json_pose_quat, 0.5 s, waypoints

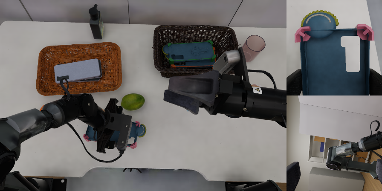R 175 -53 474, 12 99 2, 18 0 -98, 99. L 183 72 89, -9 -39 -92, -98 18 2, 80. Camera 3 1 907, 35 0 -94, 2 -100 1
{"right": {"position": [0.175, -0.053, 0.474], "rotation": [0.705, -0.701, -0.021, -0.106], "gripper": 0.099}, "left": {"position": [0.183, 0.072, 0.089], "rotation": [0.164, 0.630, -0.749, 0.123], "gripper": 0.080}}

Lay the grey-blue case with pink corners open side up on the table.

{"right": {"position": [0.175, -0.053, 0.475], "rotation": [0.703, -0.702, -0.023, -0.108], "gripper": 0.100}, "left": {"position": [0.172, 0.093, 0.039], "rotation": [0.123, 0.547, -0.823, 0.090], "gripper": 0.039}}
